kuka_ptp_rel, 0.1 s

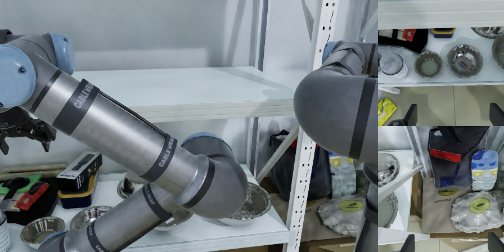R joints -129 -83 -94 -70 108 -35, 382 -621 425, 49 1 -87, 0 -100 -1, 87. L joints 0 -35 -107 -129 62 91, 260 309 423, 48 -1 -88, -1 -100 0, 88. Camera -465 38 753, 92 -14 -37, -15 -99 0

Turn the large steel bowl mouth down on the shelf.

L: PTP_REL {A1 -2.07, A2 -0.34, A3 0.67, A4 0.57, A5 0.54, A6 0.57}
